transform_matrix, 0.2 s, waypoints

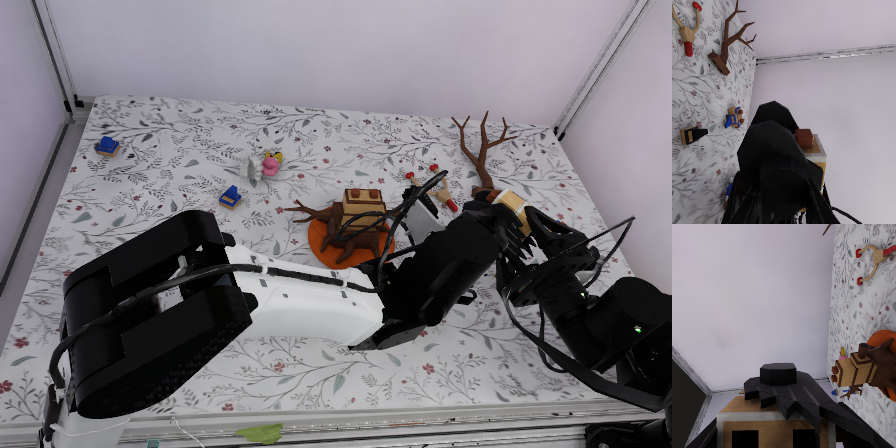R 248 -161 229, 98 21 -3, -6 15 -99, 74. L 249 -113 241, 69 -71 -13, 4 -14 99, 29. Camera -122 206 699, 62 -18 -77, -10 -98 15
right matrix: 0.203 -0.058 0.977 0.248 -0.967 0.145 0.209 -0.161 -0.154 -0.988 -0.026 0.229; gripper: 0.074
left matrix: 0.719 0.037 0.694 0.249 0.692 -0.142 -0.708 -0.113 0.073 0.989 -0.128 0.241; gripper: 0.029

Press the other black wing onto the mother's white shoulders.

right matrix: 0.315 -0.069 0.947 0.234 -0.930 0.178 0.322 -0.134 -0.191 -0.982 -0.008 0.238; gripper: 0.061
left matrix: 0.679 0.053 0.733 0.255 0.723 -0.226 -0.653 -0.112 0.131 0.973 -0.192 0.234; gripper: 0.017
